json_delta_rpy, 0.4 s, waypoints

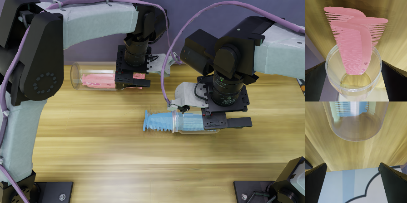R 190 -205 109, 9 -16 -98, 100 1 9, 86. L 354 101 50, 10 16 -98, -99 2 -10, 86. Camera -72 1 572, 53 0 -85, 0 -100 0

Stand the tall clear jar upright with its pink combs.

{"right": {"position": {"x": -0.5, "y": -0.4, "z": -1.1}, "rotation": {"roll": 0.5, "pitch": 0.2, "yaw": 0.0}, "grip": 1.00}, "left": {"position": {"x": -0.2, "y": 7.8, "z": -6.1}, "rotation": {"roll": 0.0, "pitch": 0.4, "yaw": -0.4}, "grip": 1.00}}
